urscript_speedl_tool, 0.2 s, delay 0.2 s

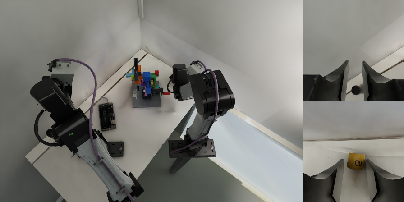R 156 809 578, 25 49 84, 74 46 -49, 39. L -332 530 315, -54 30 78, 79 50 35, 23. Camera 837, 1 88 47, 100 -1 0

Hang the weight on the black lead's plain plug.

speedl(in_tool([0.000, 0.000, 0.000, 0.00, 0.02, 0.04]), a=5) # right
rq_move(147) # right
speedl(in_tool([0.000, 0.000, 0.000, 0.00, 0.00, 0.00]), a=5) # left
rq_move(186) # left
